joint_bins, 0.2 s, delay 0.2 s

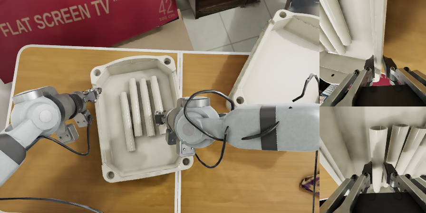R joints 18 79 -89 92 -33 0 -44, 420 119 49, 27 30 -92, -20 95 25, 24. L joints 24 -20 38 -97 63 -23 27, 486 328 59, 47 -19 -86, -20 93 -31, 17. Camera 284 118 841, 20 0 -98, 4 -100 0

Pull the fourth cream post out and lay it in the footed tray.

128 128 128 128 128 128 128 0 128 128 128 128 128 128 128 0
